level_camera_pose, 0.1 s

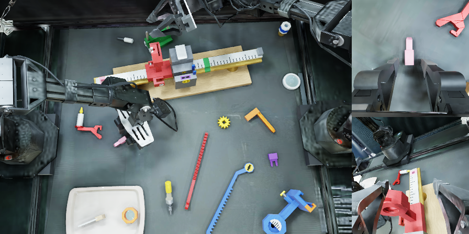R -64 662 435, -92 25 -31, -17 46 87, 65. L -158 866 179, -32 92 -22, -54 1 84, 33. Camera 885, 0 96 27, 100 0 0
R484666359408525469483546587065 L460716295468592478446501584033

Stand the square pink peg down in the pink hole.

L459719294466592479447500585033
